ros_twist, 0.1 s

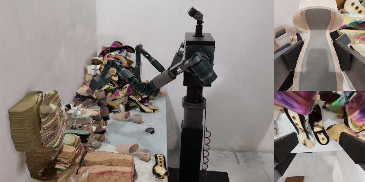R 424 -423 204, -1 -2 -100, 2 -100 2, 80. L 673 -43 253, 45 -33 -83, -51 -86 6, 54. Camera 120 1767 941, 13 -93 -34, -99 -14 0

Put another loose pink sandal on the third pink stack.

right_twist: {linear: {x: 0.000, y: 0.000, z: 0.000}, angular: {x: 0.00, y: 0.00, z: 0.00}}
right_gripper: {position: 0.080}
left_twist: {linear: {x: 0.016, y: 0.011, z: -0.136}, angular: {x: 0.01, y: 0.00, z: 0.03}}
left_gripper: {position: 0.014}
